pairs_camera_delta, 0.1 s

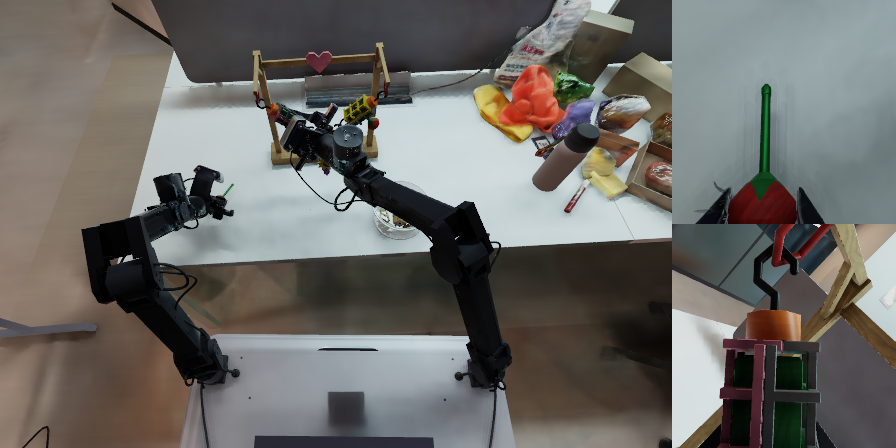R -101 -243 825, -71 -63 32, 54 -78 -32, 38. L -329 -66 986, 24 -23 94, 94 30 -17, 30. Camera 865, -1 -48 -87

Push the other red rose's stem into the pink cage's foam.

R: position x=+0 y=+0 z=+0 grip=-38 | L: position x=+9 y=-15 z=-28 rotation rx=+1.7 ry=+3.8 rz=+0.3 grip=-3
